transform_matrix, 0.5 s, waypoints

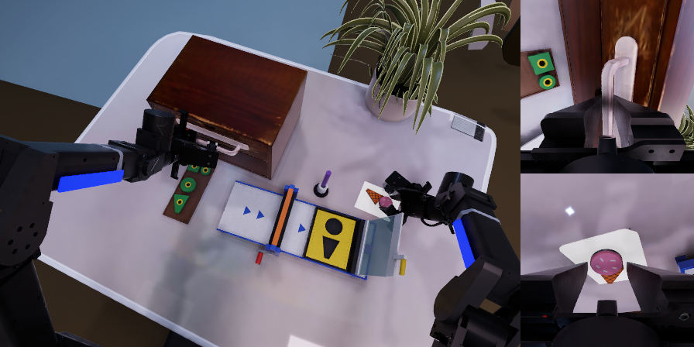R 559 -281 21, 24 44 -87, -87 49 1, 48. L 516 269 161, 70 -5 -71, 71 -6 70, 13. Camera 225 -25 803, 36 14 -92, 32 -95 -2
right matrix: -0.428 -0.872 0.238 0.559 -0.753 0.490 0.440 -0.281 -0.500 0.009 -0.866 0.021; gripper: 0.048
left matrix: 0.084 0.708 0.701 0.516 0.996 -0.064 -0.055 0.269 0.006 0.703 -0.711 0.161; gripper: 0.013

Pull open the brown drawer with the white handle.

right matrix: -0.430 -0.873 0.231 0.558 -0.753 0.488 0.441 -0.280 -0.497 0.015 -0.867 0.018; gripper: 0.047
left matrix: 0.082 0.723 0.686 0.465 0.997 -0.063 -0.053 0.272 0.005 0.688 -0.726 0.150; gripper: 0.000
